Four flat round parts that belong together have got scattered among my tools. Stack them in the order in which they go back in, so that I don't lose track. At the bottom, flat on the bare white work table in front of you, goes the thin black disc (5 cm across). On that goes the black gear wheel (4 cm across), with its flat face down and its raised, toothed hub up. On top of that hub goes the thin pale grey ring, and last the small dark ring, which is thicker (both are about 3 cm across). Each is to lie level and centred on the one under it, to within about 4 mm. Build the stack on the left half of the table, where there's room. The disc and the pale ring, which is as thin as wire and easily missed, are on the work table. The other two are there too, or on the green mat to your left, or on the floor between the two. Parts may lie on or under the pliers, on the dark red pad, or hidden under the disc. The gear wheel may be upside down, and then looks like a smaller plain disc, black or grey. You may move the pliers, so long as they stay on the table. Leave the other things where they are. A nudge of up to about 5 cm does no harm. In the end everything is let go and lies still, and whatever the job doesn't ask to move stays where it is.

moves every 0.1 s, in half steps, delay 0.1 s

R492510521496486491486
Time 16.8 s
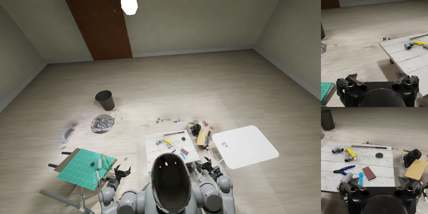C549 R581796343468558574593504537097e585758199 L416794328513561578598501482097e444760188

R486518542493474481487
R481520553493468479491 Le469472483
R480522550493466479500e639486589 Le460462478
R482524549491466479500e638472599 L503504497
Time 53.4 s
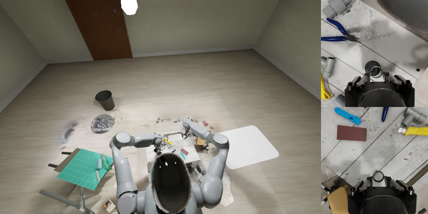C549 R557827407501600500417501556028e605718339 L485826366497600501428499431030e424694337

L500508508
L498510508
L498512508e494520500
L498510508e492524500
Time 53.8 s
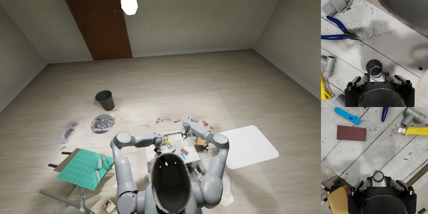C549 R557827407501600500417501556028e605717339 L485828368497600501427499431030e425696337

L501504504
hold
Re497490503
Re497490503
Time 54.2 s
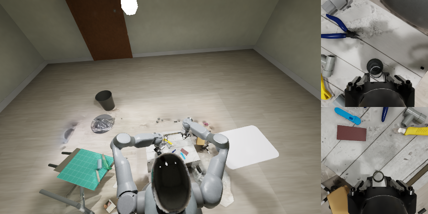C549 R557827407501600500417501556028e605717339 L485829369497600501427499431030e424698337

hold
hold
hold
hold
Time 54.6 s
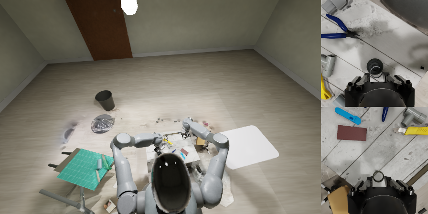C549 R557827407502600500417501556028e605716339 L485829369497600501427499431030e424698337

hold
hold
hold
hold
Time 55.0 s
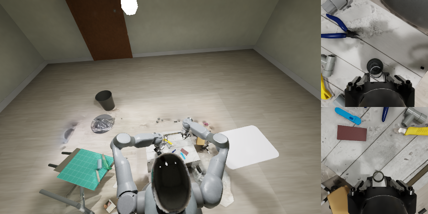C549 R557827407502600500417501556028e605716339 L485829369497600501427499431030e424699337

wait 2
L507506496
L516512494
L514516494
L505516497
L500514500e492522498
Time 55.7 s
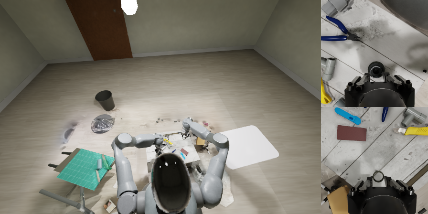C549 R557827407501600500417501556028e605716339 L487831368497600501427499431030e425700338

L500512500e490522497
L502506499
L500504500
L498502499500500500518
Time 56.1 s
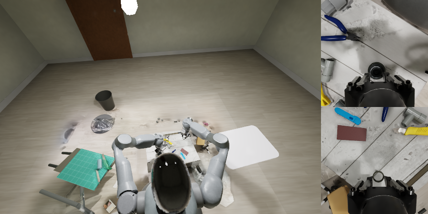C549 R557827407501600500417501556028e605716339 L487833368497600501427499431030e424703338

L498502499500500500518
L499500502500500500514
L500500500500500500505
hold
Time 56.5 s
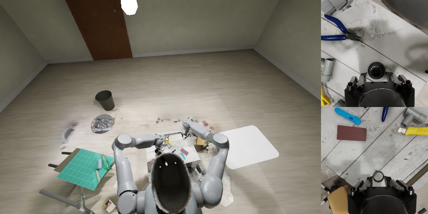C549 R557827407501600500417501556028e605716339 L487833368497600501427499431047e424703338

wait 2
R477488487 L500490500
R453474474 L500480500
R437468466 L502472501
R460480478 L502482501e485502494
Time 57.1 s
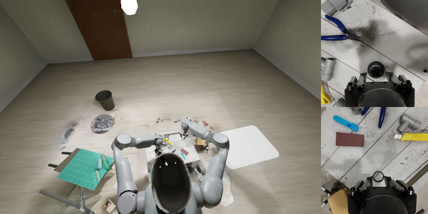C549 R553825405502600500418501557028e605715339 L487831368497600501427499431048e424702337

R459494476 L487474496e472494488
R449498469 L471462492
R430498462 L466450495
R451498474 L481466495
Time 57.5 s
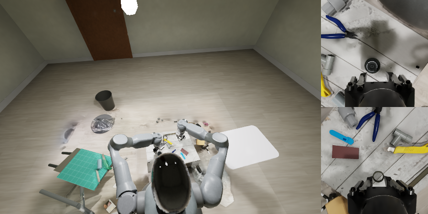C549 R542822399502600501418501557028e603714341 L483824368497600501428499431048e418699335

R456500473500496500490 L470484489
R447500468 L450492484
R432502460e468494516 L435494486
R454502472e476490512 L461496489
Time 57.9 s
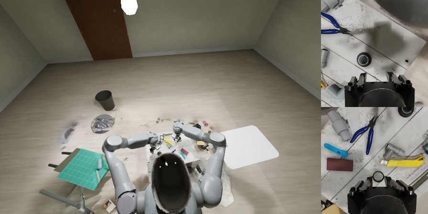C549 R531822394502600501418501557028e599714342 L474821366497600501428499431048e411695331

R458500474498496499490 L461498489
R447500468 L449496488
R432500460 L435498486
R454502472 L461498491
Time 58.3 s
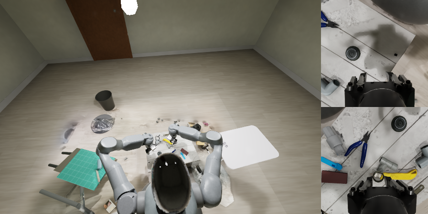C549 R521822388502600500417501556028e594713345 L464820364497600501427499431048e404693326

R456502473 L465498490
R445502468500498500490 L457498490501502498500
R431500458 L445498489
R454500471 L465498492
